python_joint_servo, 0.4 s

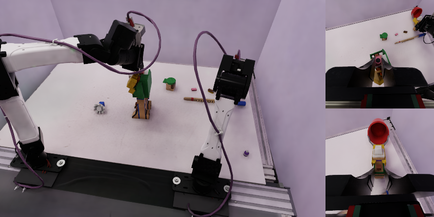R joints -12 119 68 24 6 2, 531 -443 51, 84 -29 -46, -33 -95 0, 31. L joints -56 95 89 -28 -33 -21, 332 -25 263, 85 -26 -46, -29 -96 1, 18. Camera -346 -219 727, 70 11 -71, 15 -99 0
right.servo_j([-0.216, 2.077, 1.178, 0.417, 0.104, 0.044])
right.gripper.move(0.031)
left.servo_j([-0.977, 1.654, 1.550, -0.482, -0.576, -0.367])
left.gripper.move(0.018)

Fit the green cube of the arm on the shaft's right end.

right.servo_j([-0.210, 1.997, 1.222, 0.307, 0.085, 0.059])
right.gripper.move(0.019)
left.servo_j([-0.972, 1.635, 1.593, -0.456, -0.566, -0.353])
left.gripper.move(0.004)
